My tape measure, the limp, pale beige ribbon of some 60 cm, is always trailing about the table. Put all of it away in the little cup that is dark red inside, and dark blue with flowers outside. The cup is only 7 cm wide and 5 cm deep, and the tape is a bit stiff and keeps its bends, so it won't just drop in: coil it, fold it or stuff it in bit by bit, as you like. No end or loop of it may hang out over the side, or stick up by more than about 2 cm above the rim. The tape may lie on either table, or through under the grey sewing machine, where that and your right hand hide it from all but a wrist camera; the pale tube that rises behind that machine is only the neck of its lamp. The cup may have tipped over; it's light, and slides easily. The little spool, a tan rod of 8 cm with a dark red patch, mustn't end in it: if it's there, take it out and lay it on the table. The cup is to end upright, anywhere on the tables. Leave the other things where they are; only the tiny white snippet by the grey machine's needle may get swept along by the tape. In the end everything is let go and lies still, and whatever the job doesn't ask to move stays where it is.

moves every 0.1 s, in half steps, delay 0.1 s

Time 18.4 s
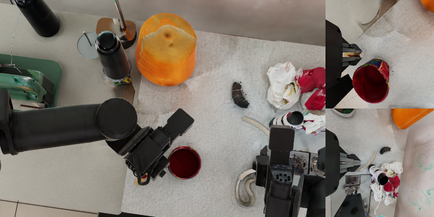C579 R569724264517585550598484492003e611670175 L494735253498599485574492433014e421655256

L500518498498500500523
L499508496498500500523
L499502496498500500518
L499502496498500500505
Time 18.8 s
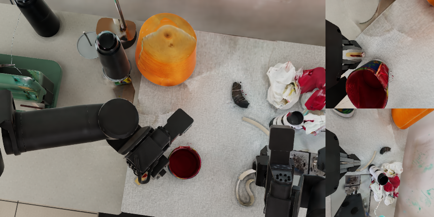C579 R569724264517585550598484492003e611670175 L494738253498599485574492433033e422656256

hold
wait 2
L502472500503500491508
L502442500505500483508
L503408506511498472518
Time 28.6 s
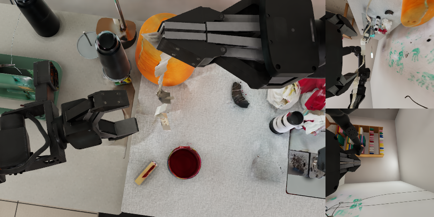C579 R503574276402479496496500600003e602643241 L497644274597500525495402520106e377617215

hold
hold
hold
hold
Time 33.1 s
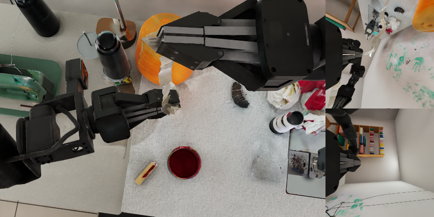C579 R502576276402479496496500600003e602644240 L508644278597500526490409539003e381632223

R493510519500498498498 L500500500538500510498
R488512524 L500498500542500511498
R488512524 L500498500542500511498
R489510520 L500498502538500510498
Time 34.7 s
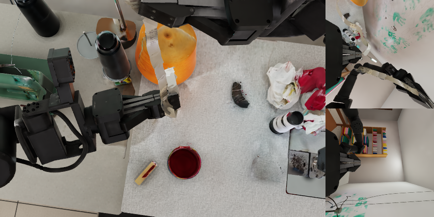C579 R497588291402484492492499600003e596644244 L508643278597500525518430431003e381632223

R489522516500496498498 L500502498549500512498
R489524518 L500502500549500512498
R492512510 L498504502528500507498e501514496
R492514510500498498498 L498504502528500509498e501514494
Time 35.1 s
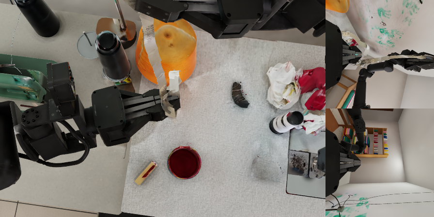C579 R495592295402485490490499600003e594645245 L509643278597499525523460411003e381633222

R492520512 L498502502545500513498
R490524514500498498498 L498500502553500513498
R490524512 L499502504549498512498
R490526514500496498498 L499502504547498512498
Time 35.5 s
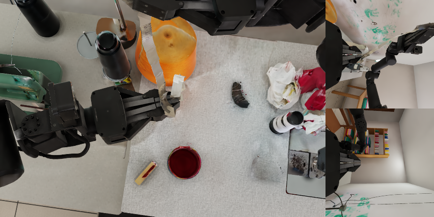C579 R494596297402486489489499599003e593645245 L509643278597500525525496403003e381635222

R492528514 L498502502547500512498
R493526516 L498502502547500512498
R494526513500498498498 L498502502547500512498
R493520509 L500502502530500507498
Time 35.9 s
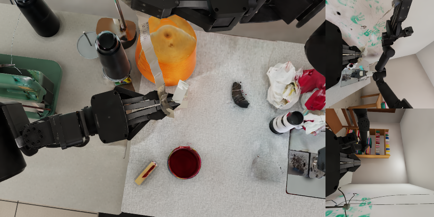C579 R494601300402488487487498599003e592646245 L508644277597500525523533408003e381636222

R495518509 L499500504532498507498
R495522507500498498498 L499500504547498512498
R493530509 L498500502551500513498
R493528509498498498498 L499498504551500511498
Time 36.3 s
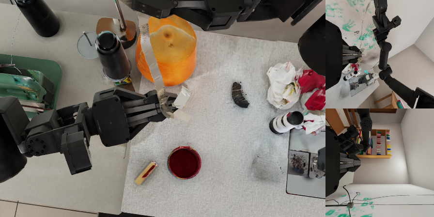C579 R493605301402489487487498599003e592646245 L508644277597500525521556420003e382636222

R493530509498496498498 L499498504551500513498e504512497
R495530507 L499496504553500513498
R495532507500498498498 L499498504555498513498
R495528505 L499500504549498512498
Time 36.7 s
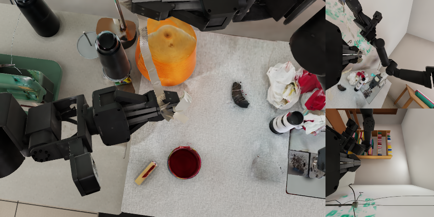C579 R493611303402490485485499599003e590648245 L509644278597500525512587452003e382637222

R494528503500498498498 L498498502549500514498
R496530501 L498498502555500515498
R496532503498496498498 L499498504559500514498
R496526503 L498498502547500512498
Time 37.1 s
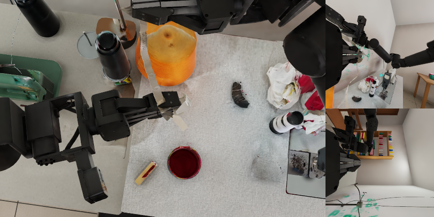C579 R493616304402491484484498599003e590649245 L509644278597500525504599484003e382637222

R496526501500498498498 L498496502547500512498
R497528496 L500496502557500514498
R497532496499498496498 L500494502562500516498
R500526498e506498499 L500494500544500511498
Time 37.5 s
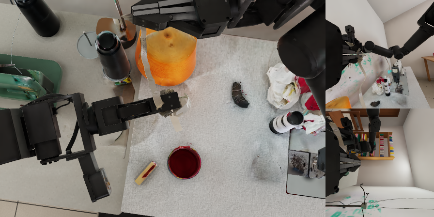C579 R492622303402493482482499598003e590651244 L508644278597500525492595529003e382636223

R502524498 L500494500546500510498e499506494
R501526496500498498498 L500498502559500514498e499506494
R501530494499496496498 L500498500564500515498
R499522496 L500498500538500510498
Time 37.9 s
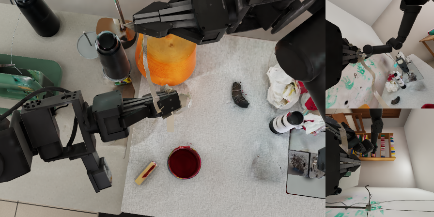C579 R492626302402494480481499598003e591651243 L508644278597500525485579560003e382636222

R501522496 L500498498541500511498
R503526491500498498498 L500498500562498516498
R504530487 L500498498564500515498
R501516492 L500500498536500508498
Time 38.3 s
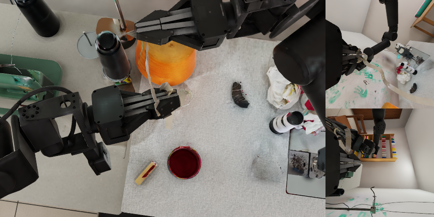C579 R493630301402495479479499598003e591653242 L508644278597500525478548585003e381635222

R501516492500498498498 L500502498534500508498
R500516490 L500502498547500514498
R502520489499498496498 L500500498549500514498
R502518489 L502500498544500511498e503514493
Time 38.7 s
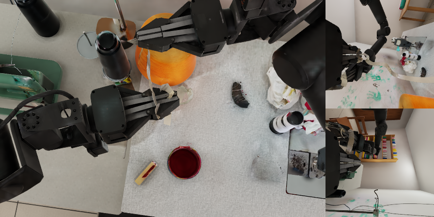C579 R494634299403497478478499598003e592654240 L508643278597500525475512596003e381636221

R501510494 L502502498525500506498e503514493
R501510492 L500500500523500506498
R501510492500498498498 L500498500534500508498
R503512491 L500498500534500508498
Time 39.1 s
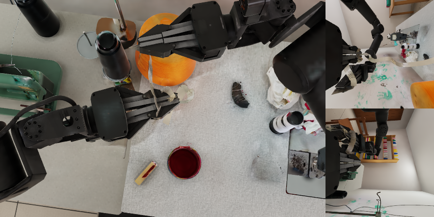C579 R494635297403498477477499597003e593654239 L508644278597500525475491596003e381637220

R501510492 L500500500530500507498
R501510494 L500500500528500507498
R501510494500500498498 L500500502525500506498
R501510496 L500500502521500504498
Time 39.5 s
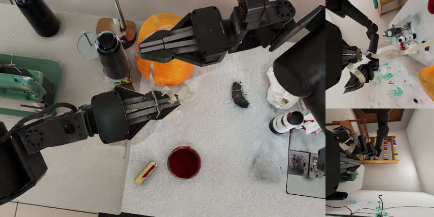C579 R494637295403498476476500597003e594655238 L509644278597500525477466591003e381637220

R501508496 L498500502521500504498
R501508494500498498498 L498500500525500506498
R501508492 L500500500528498507498
R501508492 L500502500528498507498
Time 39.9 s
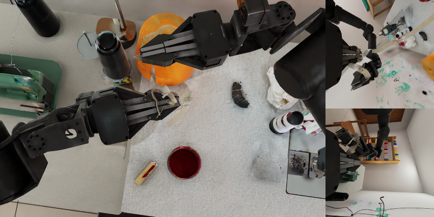C579 R495638294403499475475500597003e595655238 L508644278597500525478449583003e381638220

R501508492 L500500500528500507498
R501508494 L500500500528500507498
R503508493500500498498 L500500502527500505498
R501508496 L500498500519500503498
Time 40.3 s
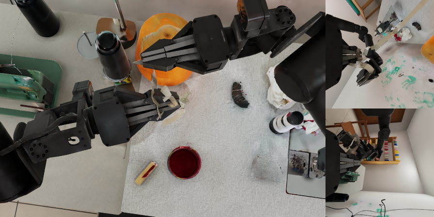C579 R495639292403500475475499597003e596656237 L509644278597500525482432571003e382638220

R500506498 L498498502508500501498
R498504500
hold
hold
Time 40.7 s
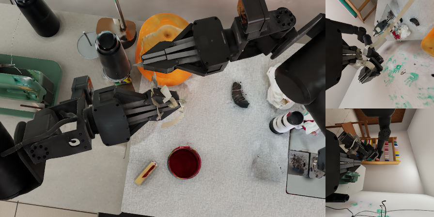C579 R495640292403500475475499597003e596656236 L508644278597500525482429568003e382638220

hold
hold
hold
hold
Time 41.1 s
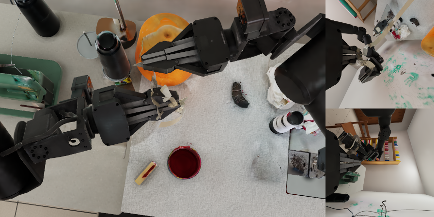C579 R495640292403500475475500597003e596656236 L508644278597500525482429568003e382638220

hold
hold
hold
hold
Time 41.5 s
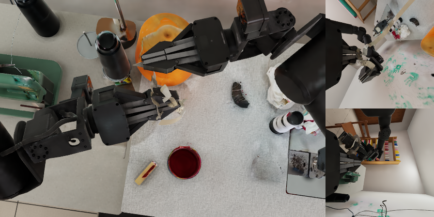C579 R495640292403500475475500597003e596656236 L508644278597500525482429568003e382638220

hold
hold
hold
hold
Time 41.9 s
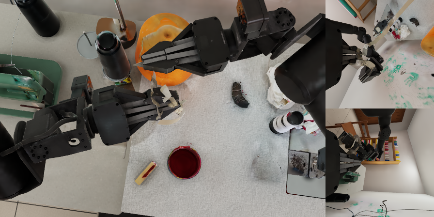C579 R495640292403500475475500597003e596656236 L508644278597500525482429568003e382638220

hold
hold
hold
hold
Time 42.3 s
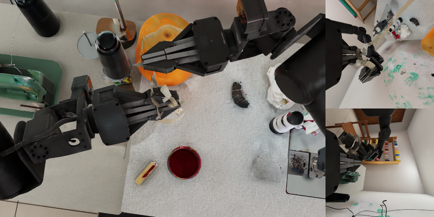C579 R495640292403500475475500597003e596656236 L508644278597500525482429568003e382638220

hold
hold
hold
hold
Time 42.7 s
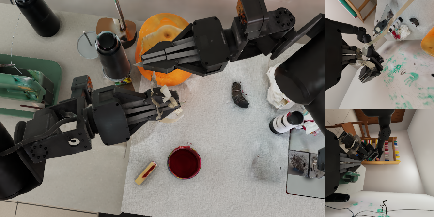C579 R495640292403500475475500597003e596656236 L508644278597500525482429568003e382638220

hold
hold
hold
hold
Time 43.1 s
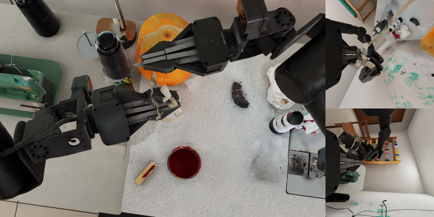C579 R495640292403500475475500597003e596656236 L508644278597500525482429568003e382638220

hold
hold
hold
hold
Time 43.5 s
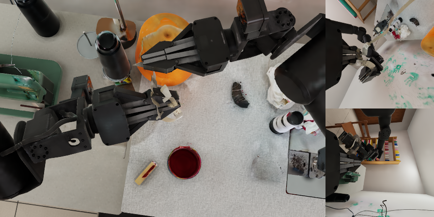C579 R495640292403500475475500597003e596656236 L508644278597500525482429568003e382638220

hold
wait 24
R502488498 L500500500494500499498
R501476496500502502498 L500500500487500498498
R503468495 L500500500479500496498
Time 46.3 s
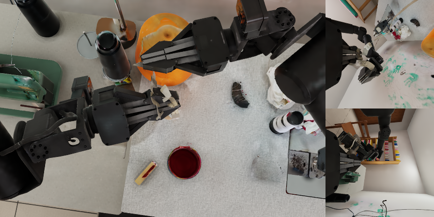C579 R495638292403500476476500597003e596656236 L508644278597500525481433571003e382638220

R506470497500502502498 L500500500474500492498
R506470497501502504498 L500500500470500491498
R506470497 L500502500466500492498
R506470497500504502498 L502500498462500490498
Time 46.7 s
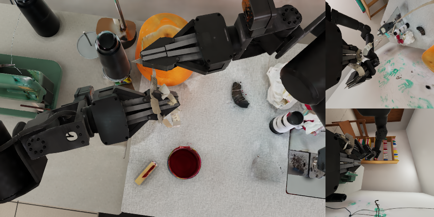C579 R495633291403498477477500597003e597655237 L508644278597499525478448583003e381638220

R506468497 L502500498458500491498
R507470495501502504498 L500502498456500489498
R505470495 L500500500455500487498
R505472495498504502498 L500502500451500488498
